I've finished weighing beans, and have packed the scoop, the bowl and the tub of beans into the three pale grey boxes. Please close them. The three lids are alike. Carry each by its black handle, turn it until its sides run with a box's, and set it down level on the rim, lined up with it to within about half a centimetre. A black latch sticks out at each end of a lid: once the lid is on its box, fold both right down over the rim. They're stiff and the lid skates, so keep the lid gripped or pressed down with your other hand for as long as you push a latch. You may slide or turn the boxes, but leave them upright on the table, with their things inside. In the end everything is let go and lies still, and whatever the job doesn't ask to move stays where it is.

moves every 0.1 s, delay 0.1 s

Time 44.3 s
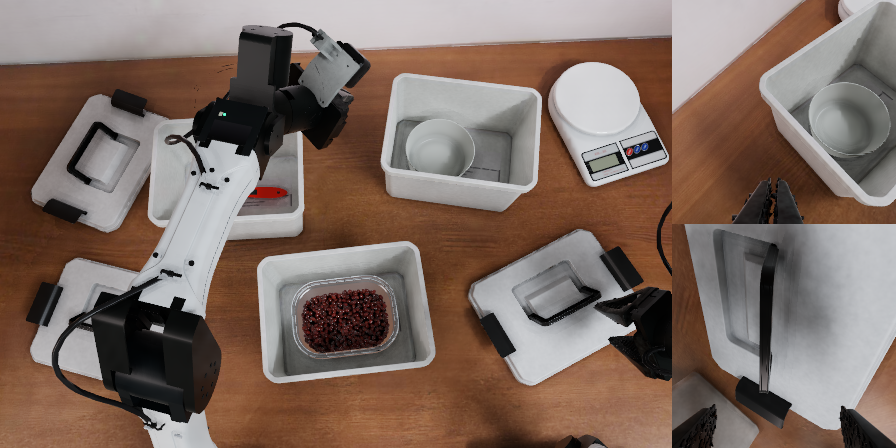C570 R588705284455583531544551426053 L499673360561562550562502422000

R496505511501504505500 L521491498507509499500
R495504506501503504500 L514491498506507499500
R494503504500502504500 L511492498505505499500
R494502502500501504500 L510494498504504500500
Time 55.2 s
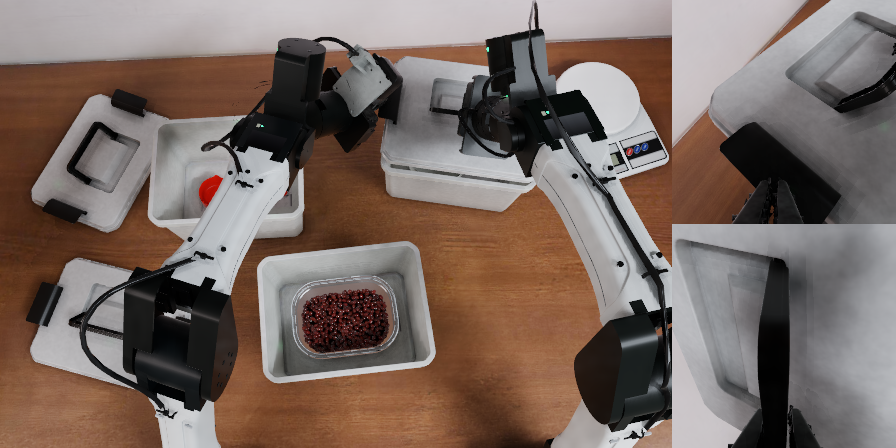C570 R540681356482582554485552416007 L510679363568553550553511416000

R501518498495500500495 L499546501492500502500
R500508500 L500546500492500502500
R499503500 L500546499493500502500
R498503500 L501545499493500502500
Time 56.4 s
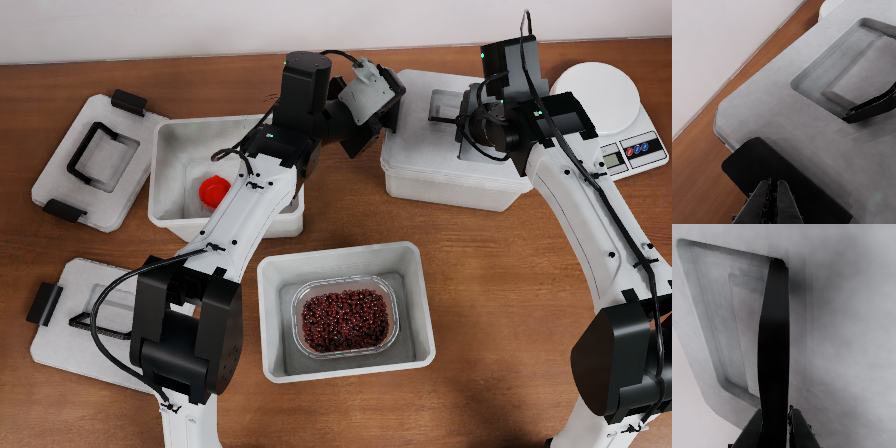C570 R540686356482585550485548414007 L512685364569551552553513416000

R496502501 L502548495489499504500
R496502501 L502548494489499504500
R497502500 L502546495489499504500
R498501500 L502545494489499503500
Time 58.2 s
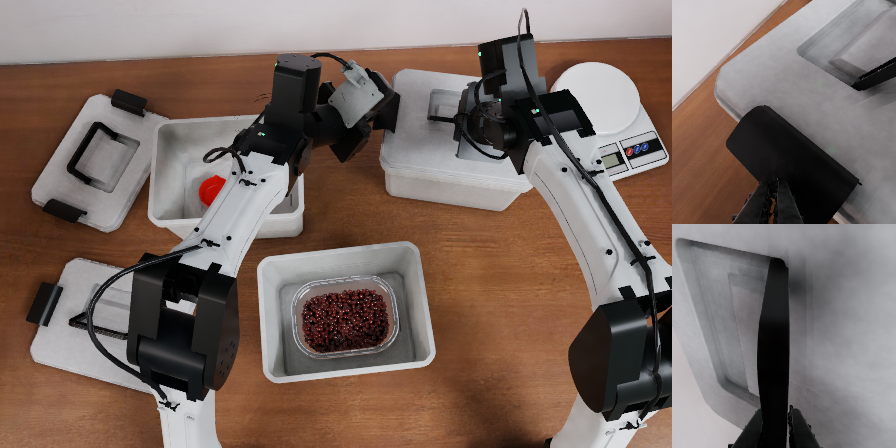C570 R539686356483585550485548414007 L507690363566557549555507417000

R504498497 L501504500
R505497498 L504501500501503499500
R506497498 L503501500
R506497498 L501501501
R506498498 L501501501
R506497498 L502501501
R504497497 L501501501
R503498497 L501501501
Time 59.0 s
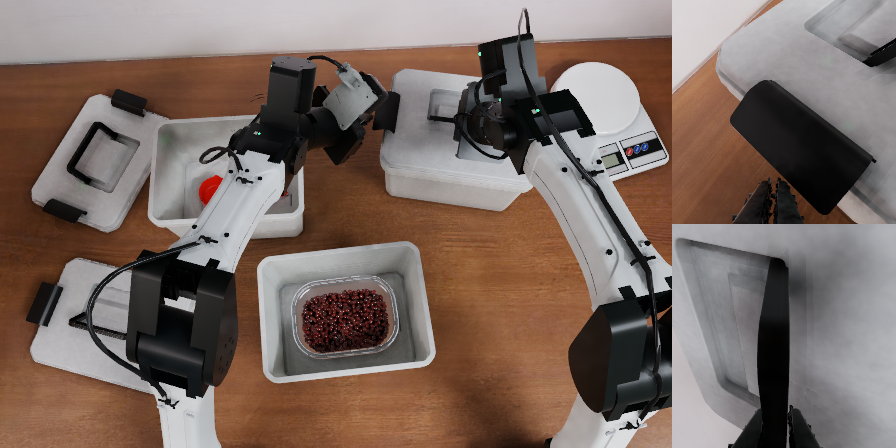C570 R539686356483585550485548414007 L505693363565558548555506417000

R502497498 L502501501
R502497498
R502497499
R502497499 L502497500
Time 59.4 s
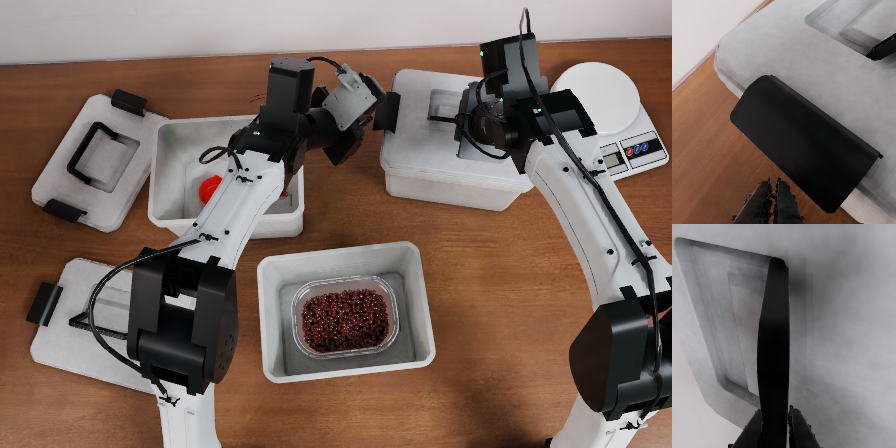C570 R539686356482585550485548413007 L505694363566558547554506416000

R502498499 L501493501
R501498499 L500492502
R501498499 L500492502
R502499499 L500492502
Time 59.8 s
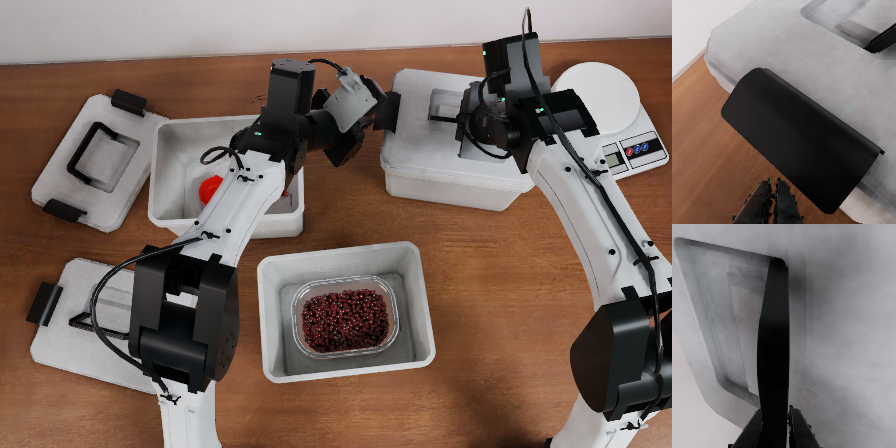C570 R539686356481585550485547413007 L506695363567558546553505415000

R501498499 L500492502
R501499499 L500493501
L500494501
R501499499 L500494501
L500494501
L500495501
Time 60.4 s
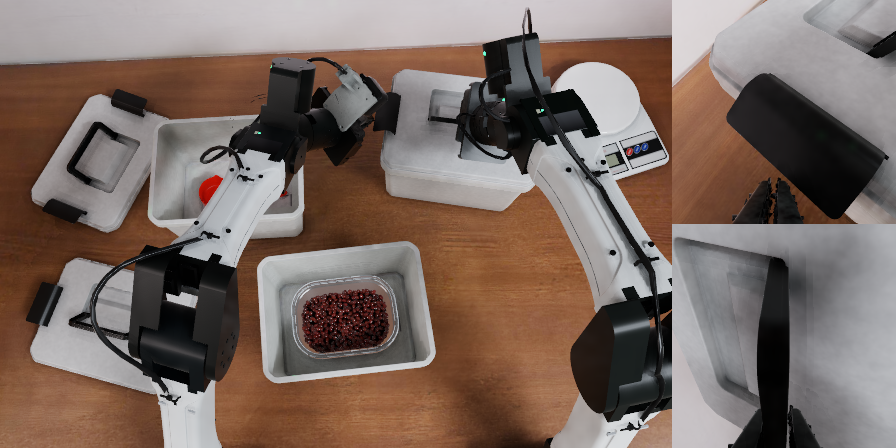C570 R539686355481585549485547413007 L506694363567558546553505416000

R501499501 L500496500
R501499501 L500496500
R501499501 L500496500
R501499501 L500496500
L500496500
L500496500
L500496499
L500497499
L500497499
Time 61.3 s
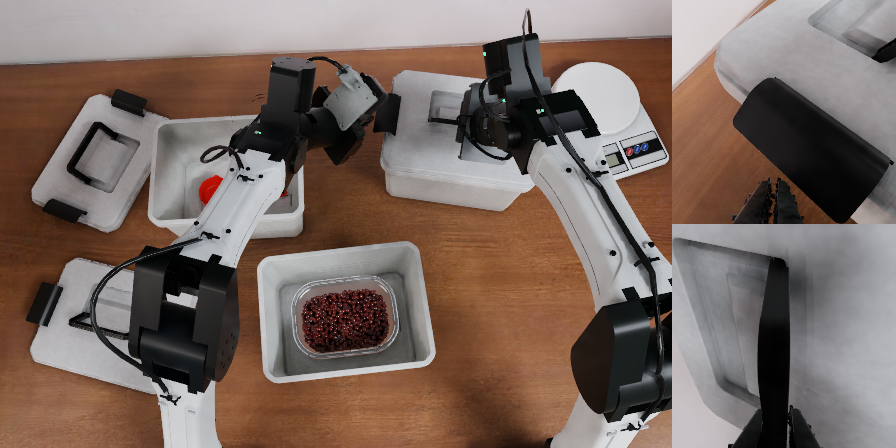C570 R539686355481585549485547413007 L506694364567558547554506416000

hold
hold
L500502499
L500503499
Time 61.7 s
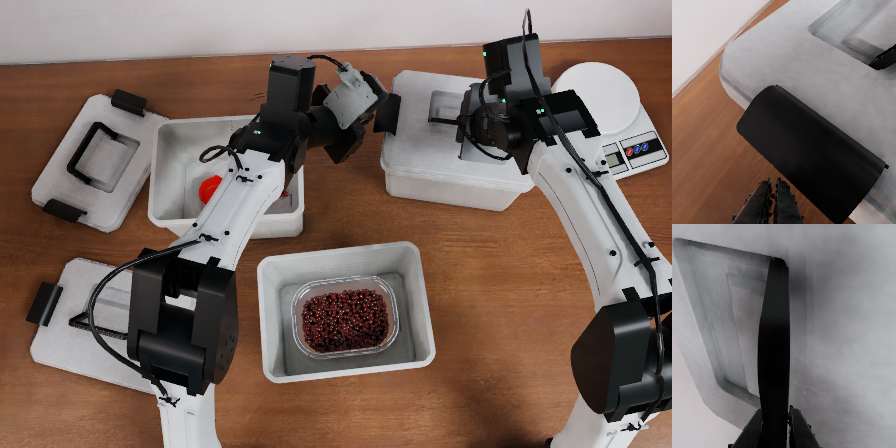C570 R539686355481585549485547413007 L506692364567558547554507416000

L500503499
R501499501 L499503499
R501498501 L499503499
R502498502 L498499500
R502497503 L496496500
R501497504 L496490501
R502497505 L497484501
R502498505 L501481501
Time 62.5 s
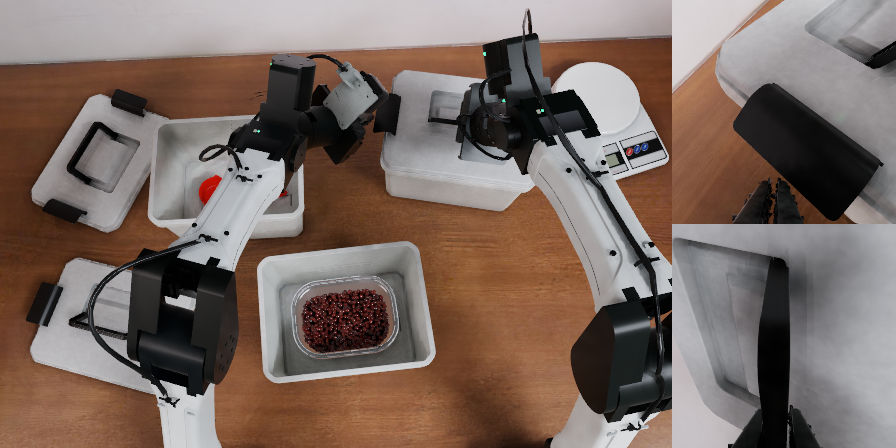C570 R539686355481585549485547413007 L506692363567559546554505416000

R502498505 L505480501
R502500505 L504485501
R502502505 L504491500
R502502505 L505498499
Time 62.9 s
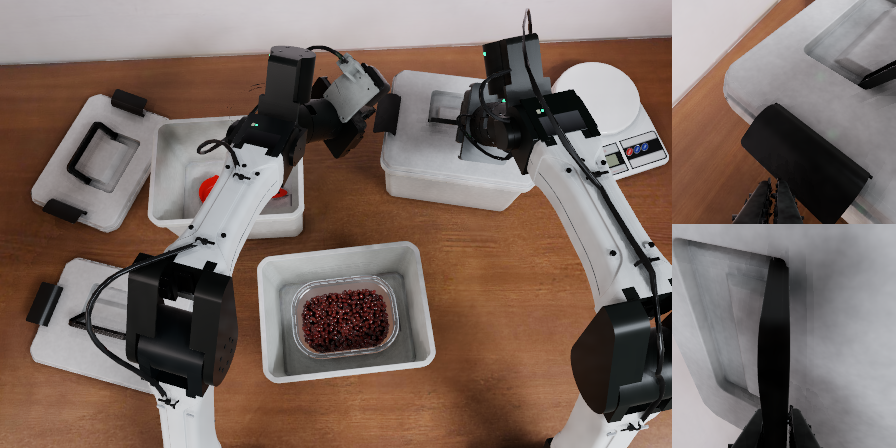C570 R539686355481585549485547413007 L507688364567558546553506416000

R502503504 L506501499
R502503504 L507504500
R502503504 L507508500
R501503504 L506512500498498501500
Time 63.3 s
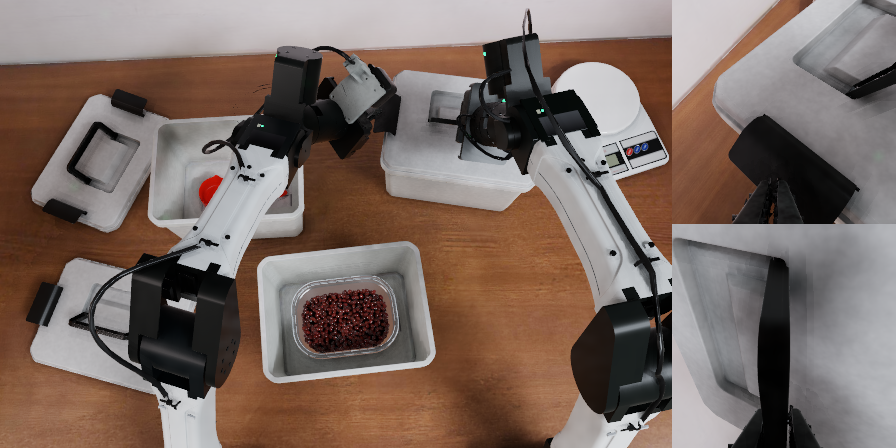C570 R539686355481585549485547413007 L509687363568557546552507415000

R501503504 L503518500497497502500
R501503504 L501522500496497502500
R500503504 L499526501496497502500
R498503504 L499531500495497502500
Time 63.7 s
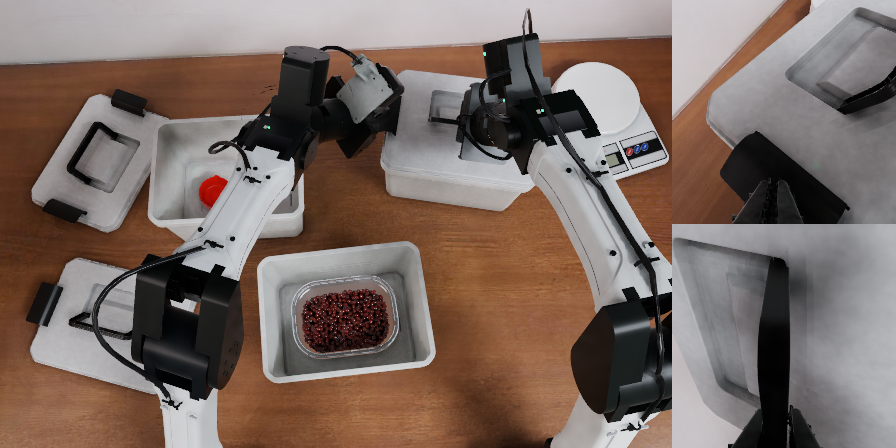C570 R540686355481585549485547413007 L511686363569555547551509415000

R497503504 L499535499495497502500
R497503504 L501537499494497503500
R496503504 L501538498493497503500
R496503504 L502537499493497503500
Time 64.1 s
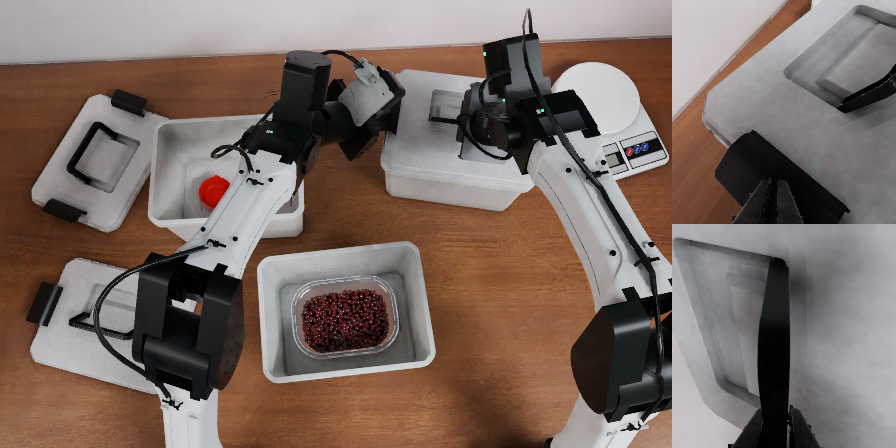C570 R540686356481585549485547413007 L512687363569554548551510415000

R496503504 L502539498493497503500
R496503504 L500539499493497503500
R496503504 L498539499492497503500
R497503503 L497539499492497504500
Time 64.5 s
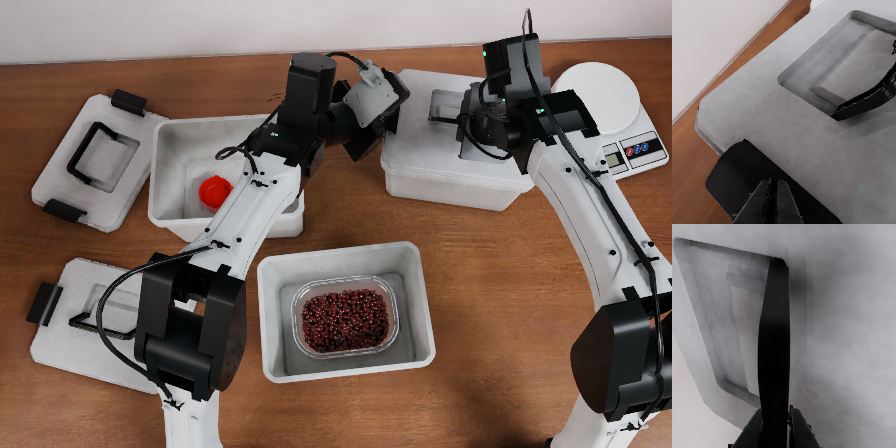C570 R540686356481585549485547413007 L514687363570553548551510415000

R498503502 L497539499492497504500
R499503501 L497539499492497504500
R500503500 L497539499492497504500
R500502500 L497538498492497504500
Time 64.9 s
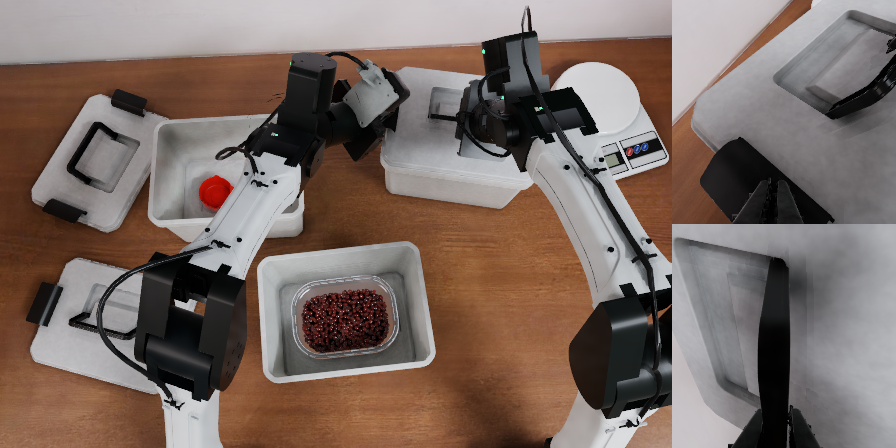C570 R540686357481585550485548413007 L514687363570553549552511415000

R499502499 L497537497492498504500
R500502499 L497536497492498504500
R500502499 L496536496492498504500
R500502499 L497536496492498504500
R500502499 L496536496492498504500
R500502499 L496536496492498504500
R500502499 L496536496492498504500
R500502499 L496536496492498504500
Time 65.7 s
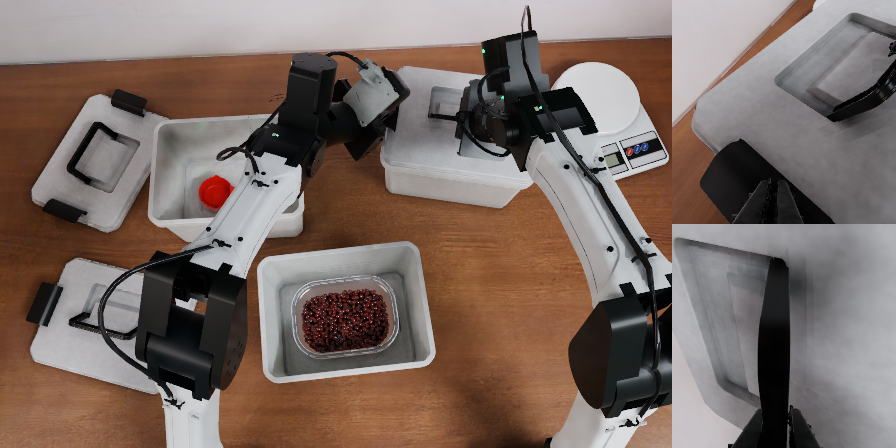C570 R540686357481585550485548413007 L514687364570552549552510415000

R500502499 L497536496492498504500
R502502499 L496536496492498504500
R503501498 L495536496492498505500
R506501498 L489535498492499505500
R509500497 L483534499492499505500
R507500497 L475526501493499504500
R506500496 L469520501493499504500
R505499497 L469517502493498505500
R505498497 L476511503496498504500
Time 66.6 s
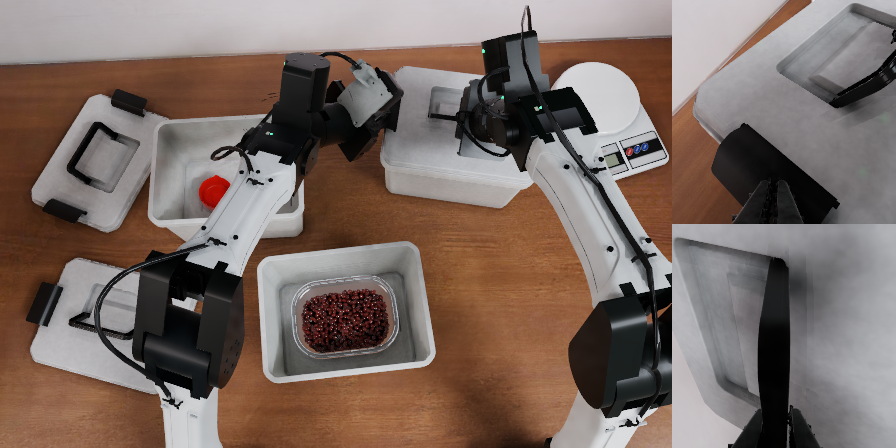C570 R540686357481585550485548413007 L510690363569555547553506415000

R505498497 L491501504
R504498497 L499492502503501501500
R504498497 L500491502503501500500
R505498497 L499491503503501500500
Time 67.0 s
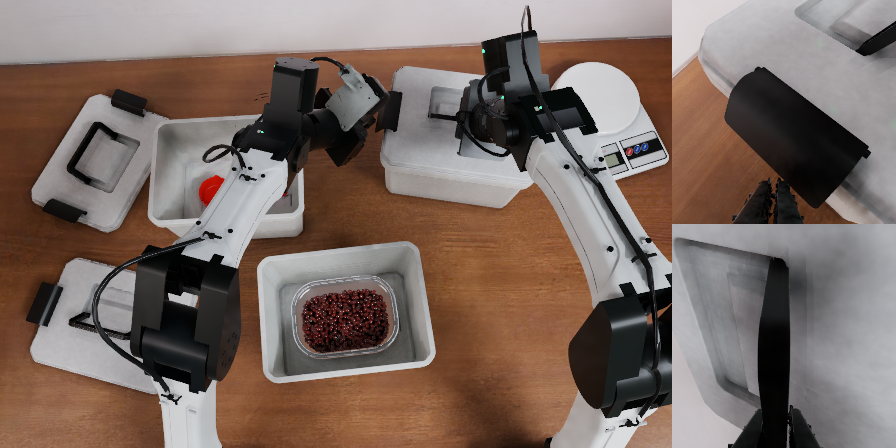C570 R540686357481585550485548413007 L506695363566560545554503416000

R504498497 L499491503504501500500
R504498498 L499491503503501500500
R503498498 L499491503503501500500
R503498498 L499491503504501500500
R502498498 L499490503504501500500
R501498498 L499491502503501500500
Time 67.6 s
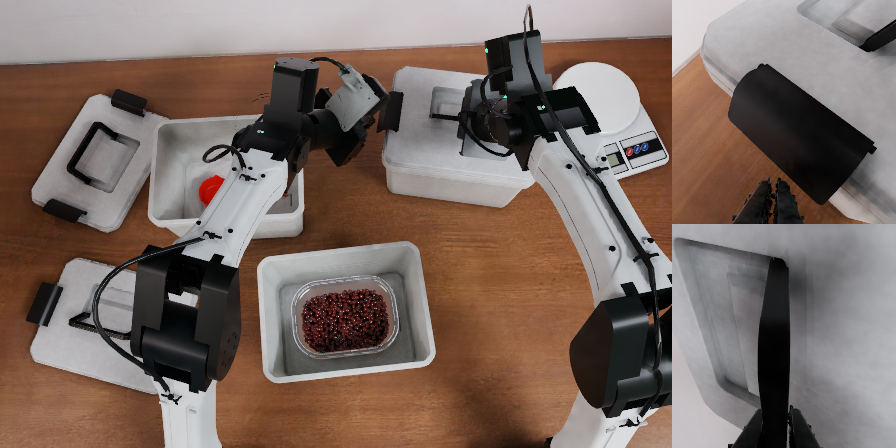C570 R540686357481585550486548413007 L506695363566560545554503416000

R501498498 L499491502503501500500
R501498499 L499491502
R501498499 L499491502
R501498499 L500491502
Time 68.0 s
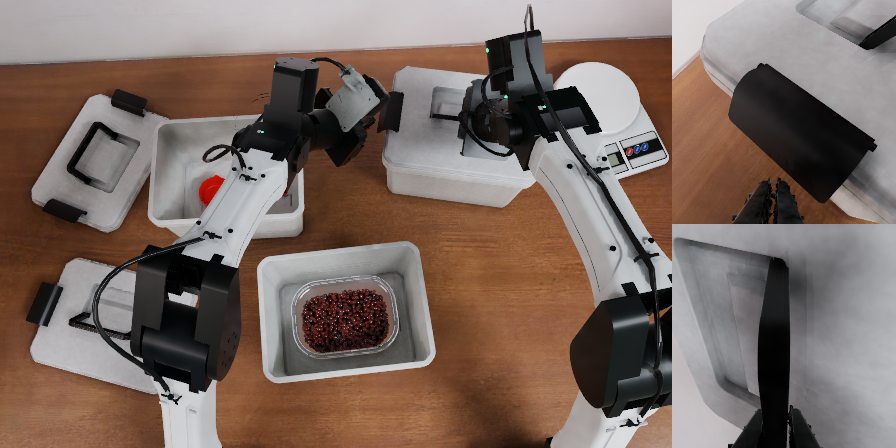C570 R540686357481585550486548413007 L506695363566560545553505416000

R501498499 L501491501
R500498499 L501491501
R500498499 L501492501
R499498499 L501493501
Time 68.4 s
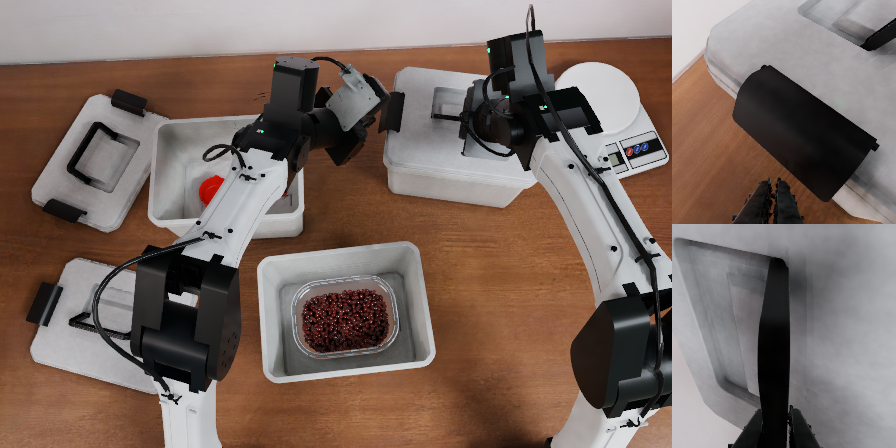C570 R541686357481585550485547413007 L507694363566559545553505415000

R499498499 L501495500
L500497499
L500498499
R499498500 L500498499
L500498499
L500498499
L500498499
L500498499
L500498499
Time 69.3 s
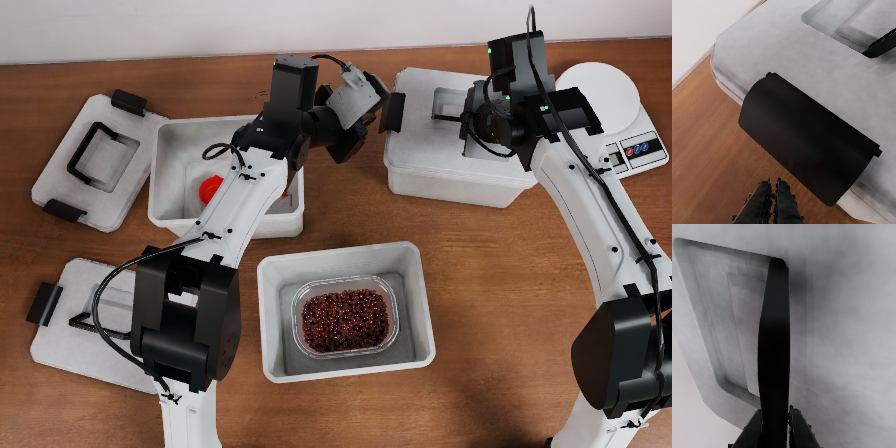C570 R541686356481585549485547413007 L507693364567559546553506415000

L500498499
L500498499
L500498499
hold
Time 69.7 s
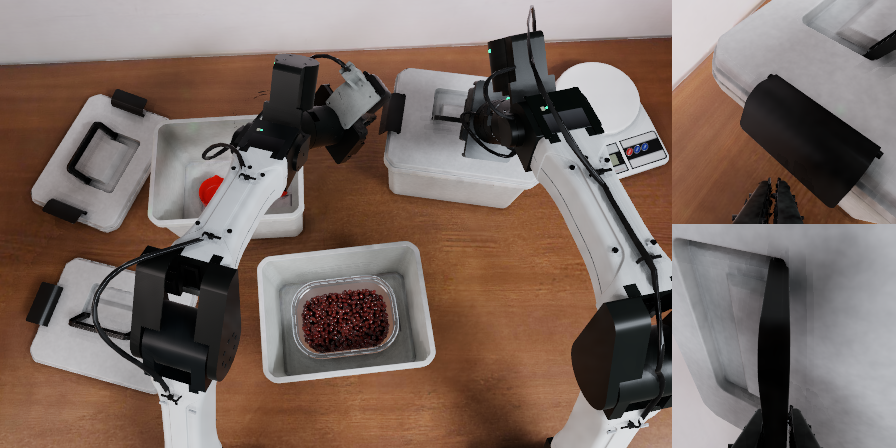C570 R541686356481585549485547413007 L507693364567559546553506415000

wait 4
L500502499
R499498501
R499496501
R500494501499500499495
R500492502 L499502500
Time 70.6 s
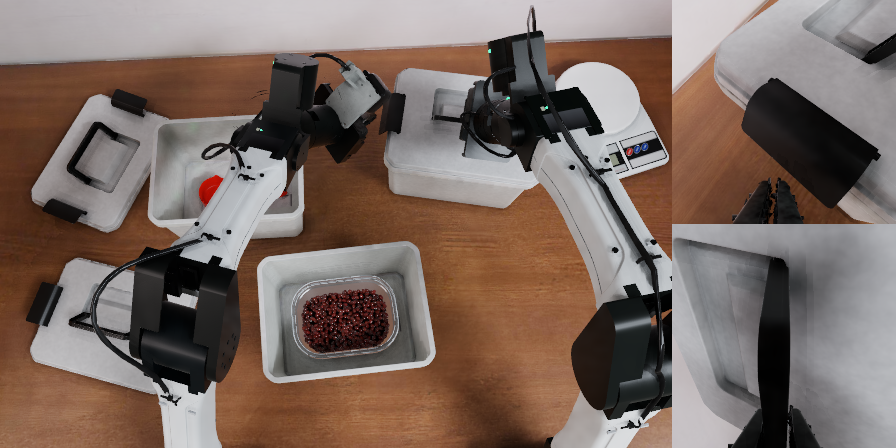C570 R541686356481585549485546413007 L507692364567558546553506415000

R500492504
R499493507
R499494508
R499493510
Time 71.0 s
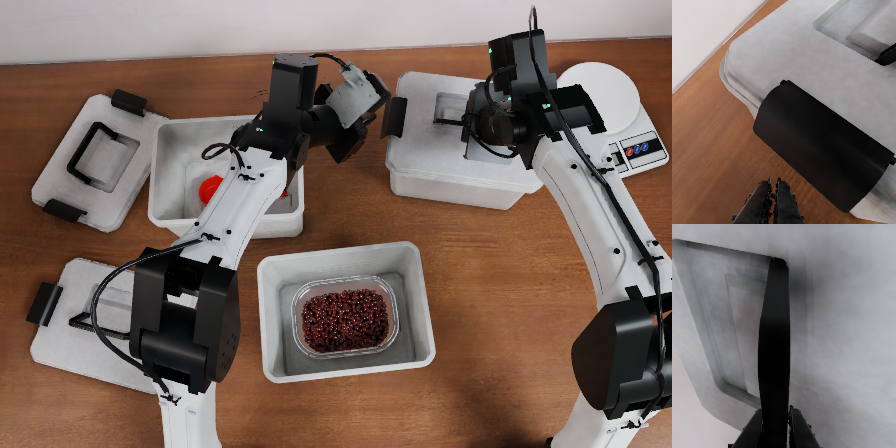C570 R541685354482587546485544412007 L507692364567558546553506415000

R499494512503499500495
R499494514504499501495
R497495514503498501495
R496496513503498501495
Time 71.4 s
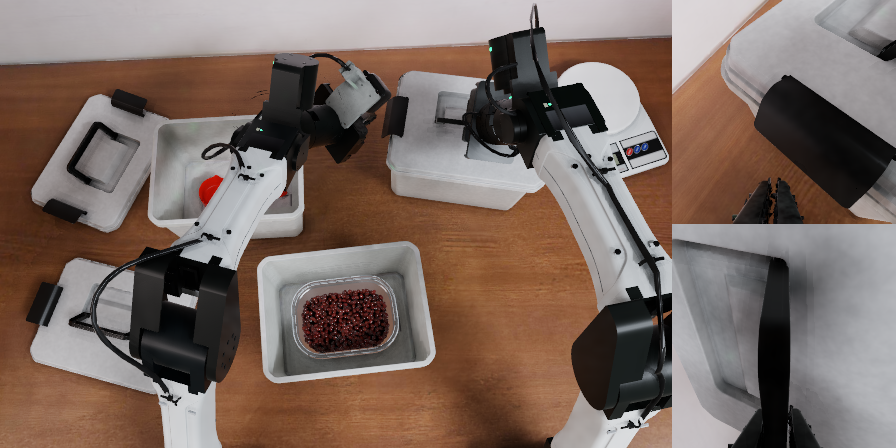C570 R542685354483587547485544412007 L507692364567558546553506415000

R496498513503498501495
R497503512502498501495
R496504511502498501495
R496506511503498501495
R496509511503498501495
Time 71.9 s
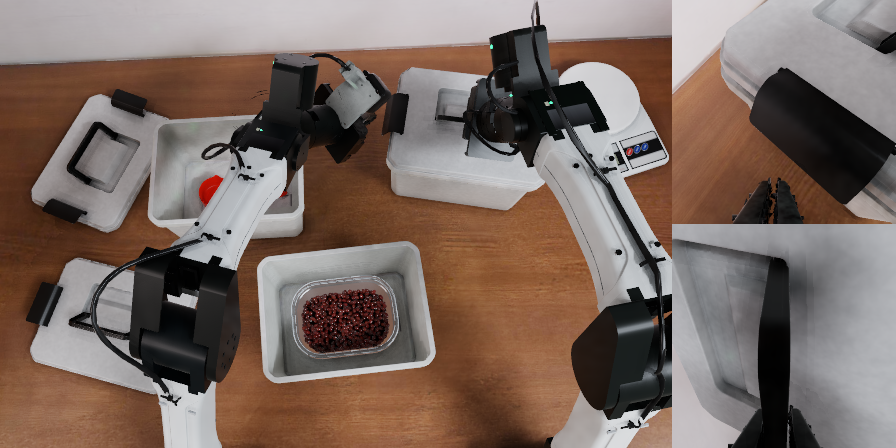C570 R542684355483586548485546412007 L507692364567558546553506415000

R496511509
R497513505
R497511506
R497510506
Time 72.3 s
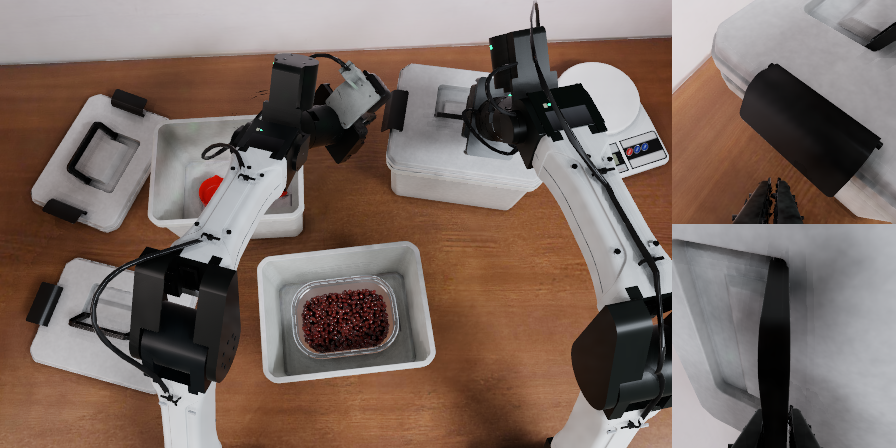C570 R542684356483585549485547413007 L507692363567558546553506415000

R497508506
R497508506
R497508506
R497509504
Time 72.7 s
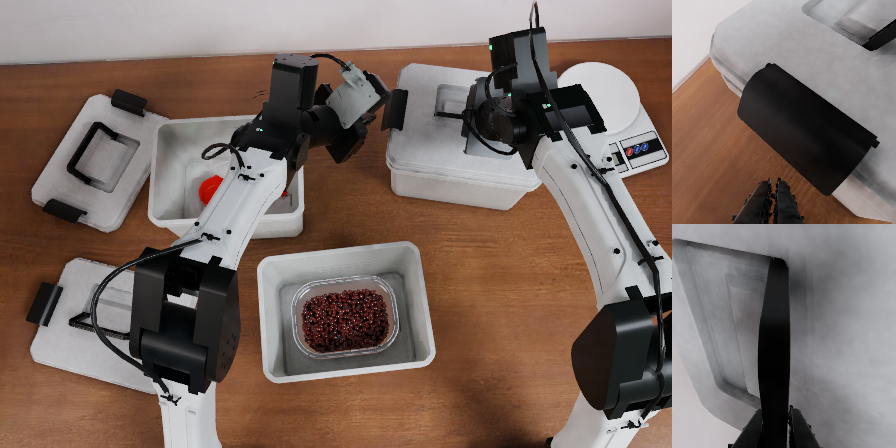C570 R542684357483585550485548414007 L507693363567558546553506415000

R497509502
R498508501
R498504500
R499503500
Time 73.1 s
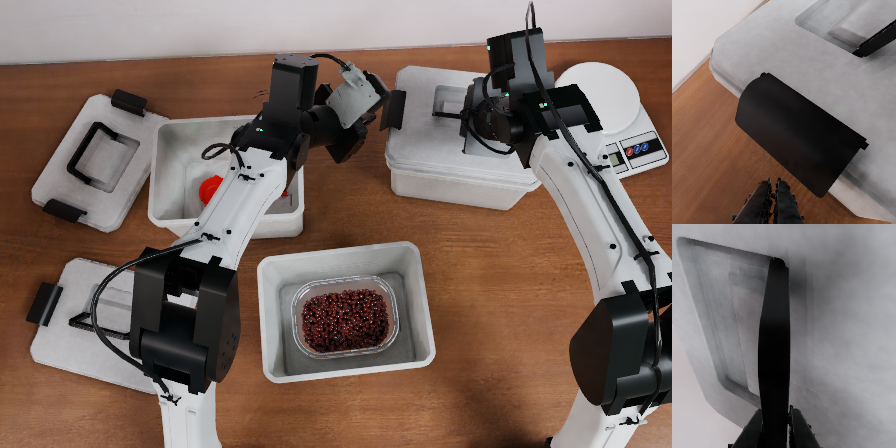C570 R541686358482585550486548413007 L507693363567558546553506415000

R499503500
R499503500
R499503500
R500503500
R500502499
R499502499
R500502499
R500502499
R500502499
R500502499
R499501499
R500500499
R500499499500500501495
R500497499
R500497499
R500497499501500500495
